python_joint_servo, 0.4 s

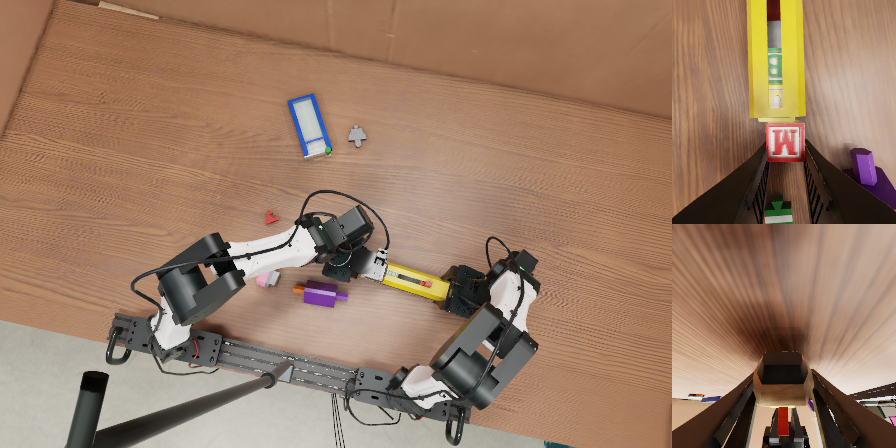R joints -29 103 50 -53 -26 63, 231 -295 23, 5 48 -88, -100 10 -1, 50. L joints -48 117 71 -28 18 46, 243 -103 24, -5 -42 -91, -99 12 0, 29. Camera 55 -100 1172, 23 5 -97, 21 -98 0
right.servo_j([-0.508, 1.798, 0.880, -0.918, -0.461, 1.098])
right.gripper.move(0.050)
left.servo_j([-0.843, 2.033, 1.246, -0.484, 0.310, 0.794])
left.gripper.move(0.029)

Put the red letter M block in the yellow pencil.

right.servo_j([-0.502, 1.795, 0.874, -0.917, -0.464, 1.110])
right.gripper.move(0.043)
left.servo_j([-0.842, 2.047, 1.268, -0.490, 0.286, 0.774])
left.gripper.move(0.023)
